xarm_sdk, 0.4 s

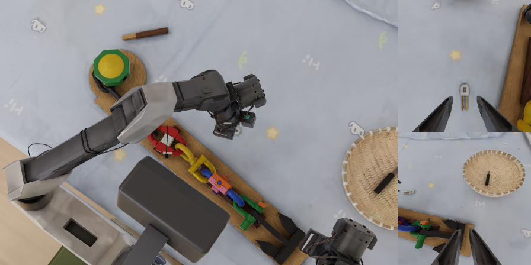R 282 -297 191, 33 4 -94, 12 -99 0, 14. L 408 20 71, 8 -24 -97, -95 -30 0, 40. Camera 167 -38 1190, 15 11 -98, 58 -82 0
right.set_servo_cartesian([281.8, -297.3, 190.7, 179.8, -19.5, 6.8])
right.set_gripper_position(126)
left.set_servo_cartesian([408.0, 19.9, 71.1, -179.8, -14.9, -72.7])
left.set_gripper_position(360)

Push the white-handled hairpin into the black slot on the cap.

right.set_servo_cartesian([281.8, -297.4, 190.6, 179.8, -19.4, 6.8])
right.set_gripper_position(121)
left.set_servo_cartesian([409.9, 13.2, 41.2, -179.7, -15.0, -73.2])
left.set_gripper_position(367)
